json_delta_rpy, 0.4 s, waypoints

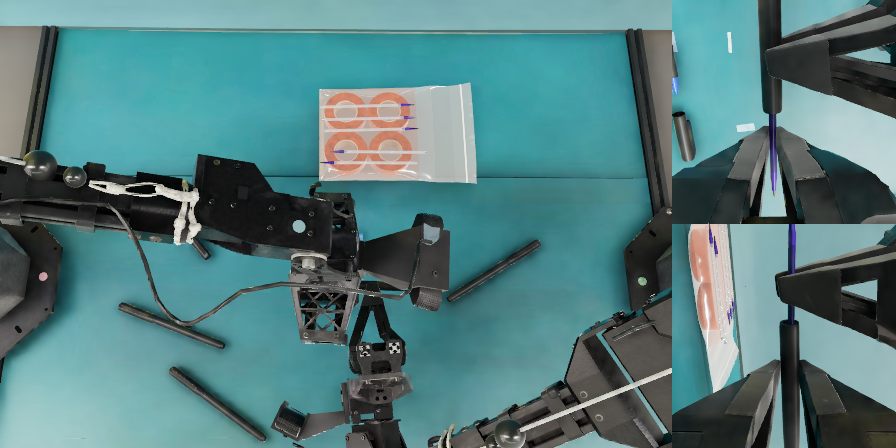R -32 -30 104, 99 10 1, -1 1 100, 9. L -20 9 111, 0 -10 -99, -100 6 -1, 1. Camera -167 7 801, 30 0 -95, 1 -100 0

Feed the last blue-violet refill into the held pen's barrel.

{"right": {"position": {"x": 0.0, "y": 0.0, "z": 0.2}, "grip": 0.00}, "left": {"position": {"x": -0.4, "y": -4.2, "z": -0.3}, "rotation": {"roll": -0.1, "pitch": 0.0, "yaw": 0.0}, "grip": 0.19}}
